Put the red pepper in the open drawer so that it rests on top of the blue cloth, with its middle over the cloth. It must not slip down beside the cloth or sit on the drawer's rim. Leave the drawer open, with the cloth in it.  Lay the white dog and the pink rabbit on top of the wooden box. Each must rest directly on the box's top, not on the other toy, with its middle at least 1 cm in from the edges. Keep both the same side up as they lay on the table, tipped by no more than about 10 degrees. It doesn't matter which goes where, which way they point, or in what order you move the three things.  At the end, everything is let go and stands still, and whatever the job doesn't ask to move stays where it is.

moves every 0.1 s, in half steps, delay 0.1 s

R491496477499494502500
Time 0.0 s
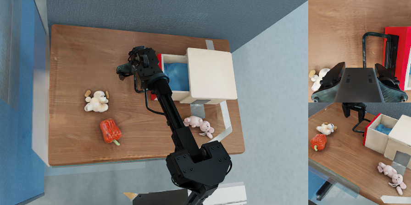C566 R541676315507599509400507498057

R480498454498490503500
R469494420497480505500
R457490401496472509500
R450488386495468508500
R449490383495464508500
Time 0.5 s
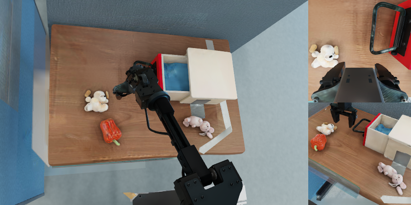C566 R538675299504600504401504487057

R453500393495468508500
R459506409497474508500
R469518437498482503500
R478528460497486501500
R487522480499492502500
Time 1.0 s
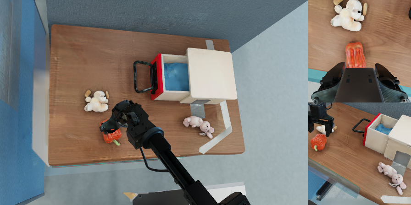C566 R531676278499600500405499468057

R493512488
R493506496
R493506496
R494506494
R497504498
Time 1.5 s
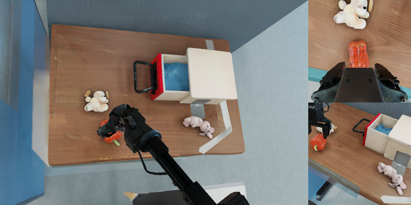C566 R530678277498600500406498467057

hold
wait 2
R501516498
R503532499501500498500
R504544498
R504548498
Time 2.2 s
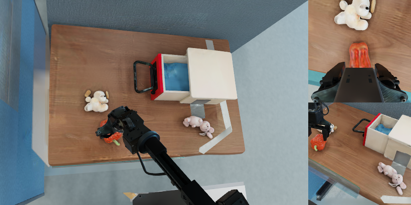C566 R529681277497600502406498466057

R504540498
R505532496
R503518499498500499460
R503508499499500497460
R504504501499500497460
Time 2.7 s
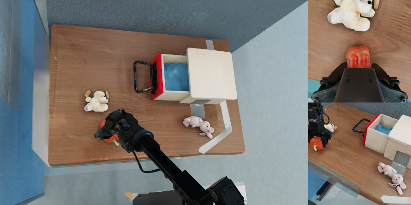C566 R530688277497600501406498466043

R504502501498500499460
R503504499498500499460
R503502502499500497460
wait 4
R502472504500506500490
R505442508501512503490
R529422536503532502490
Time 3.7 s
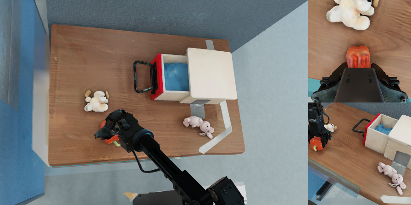C566 R530687276499600498406499467042

R550410566509548504490
R576420585509568501490
R591432591507580500490
R598442592507582500490
R601448590507584497490
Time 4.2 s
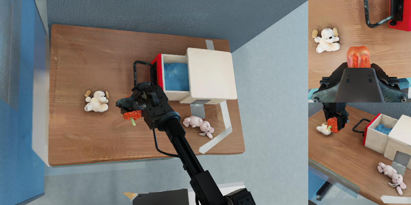C566 R539671289498600502400498507042

R605458592505582496490
R605462592504580498490
R600476582502568497490
R593488570502554497490
R568506549501536498490
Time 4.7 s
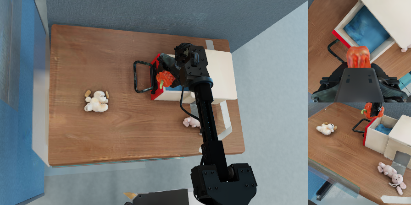C566 R561660314503600507428497569042

R548516533501522498490
R526512515501512498490
R514500504
R507492500
R507492500
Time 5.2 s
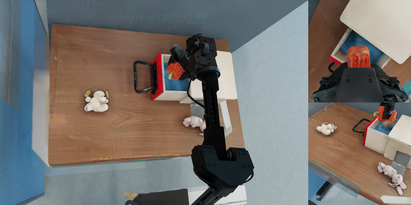C566 R568663320504600506437498578042

R507492500
R507492500
R504492501
R503496499
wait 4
R499524502499498502490
R502548501499496502490
R504560501
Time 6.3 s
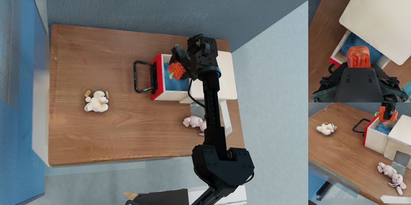C566 R569664321505600508438497578042

R507564497
R507556497
R507548497
R502530497497498501514
R499514497497498501509
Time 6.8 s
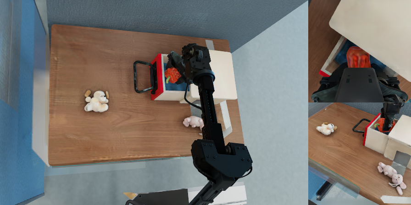C566 R570674321505600508438497578042

R500508500498498499507
R500506500
R500506500
R498506499
R498506499
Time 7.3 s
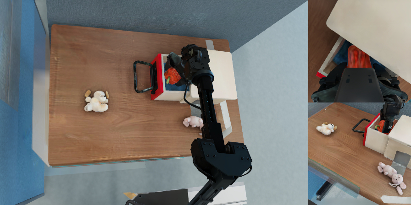C566 R570675321505600507438498578050

hold
hold
hold
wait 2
R491466503502500501500
R481432504502502504500
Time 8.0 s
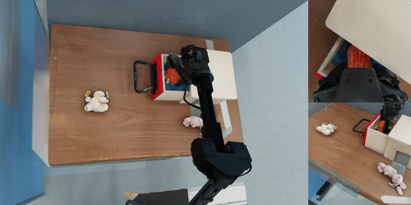C566 R570676320505600507438498578050

R471420500502498504500
R467418500505494503500
R429456485501476503500
R394490472499462504500
R365510462498446506500
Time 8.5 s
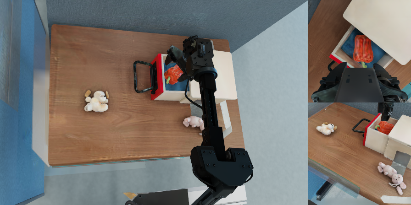C566 R564664319505600506432499573050

R353518459498438506500
R350526459497436505500
R351536458494434506500
R366542460495444504500
R384544462495456504500
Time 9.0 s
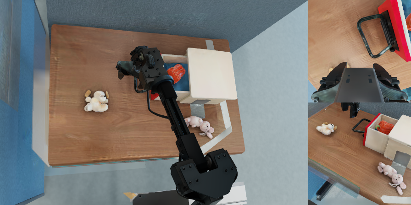C566 R535670310500600505405498531050

R420544469494470501500
R447538479494480501500
R470522488496490502500
R486510493
R491500496
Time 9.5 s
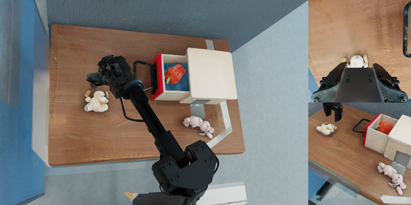C566 R522679306499600502401499513050

R492498497
R492498497
R491498496
R495500497
R497498498
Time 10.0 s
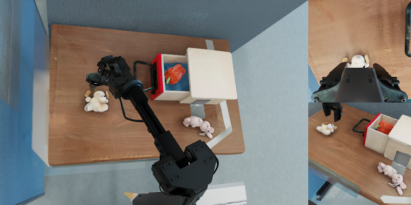C566 R521679305498600502401498513050

hold
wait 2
R500518500
R502536501501502498500
R503548499
R502552497
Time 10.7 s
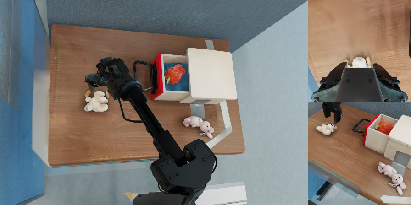C566 R521682306497600503401497513050

R501544498
R502534497
R503520499499500497460
R503508499499500497460
R502504501500500500464
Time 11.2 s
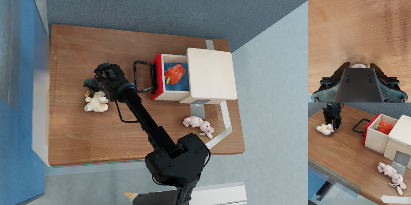C566 R521690305498600502401497513029

R502504501500500500480
R503504499499500497480
R503502499499502497480
hold
hold
